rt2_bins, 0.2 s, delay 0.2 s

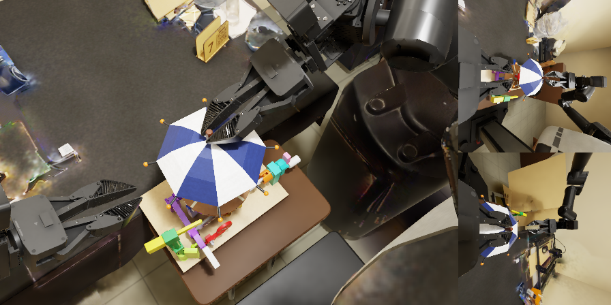R 365 54 291, 7 87 -50, 100 -8 -1, 12. L 368 200 241, 0 -89 -46, -100 0 0, 16. Camera 134 182 787, 35 -24 -91, -58 -82 0

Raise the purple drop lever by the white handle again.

0 127 128 128 129 128 128 181 128 128 128 128 128 128 209
